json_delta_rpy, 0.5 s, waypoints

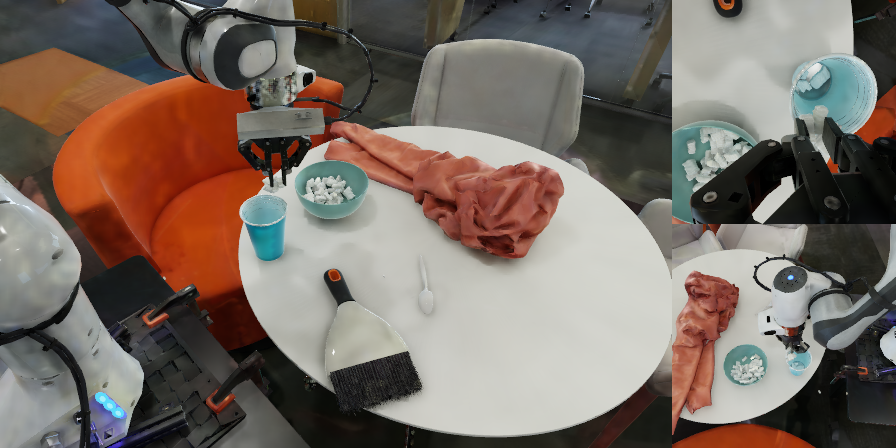R 436 91 180, -3 0 -100, -83 56 3, 19. Camera 28 -496 701, 51 54 -67, 72 -69 -1

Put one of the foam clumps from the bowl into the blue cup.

{"arm": {"position": {"x": -28.9, "y": 3.5, "z": -7.3}, "rotation": {"roll": 0.0, "pitch": -1.8, "yaw": -2.4}}}
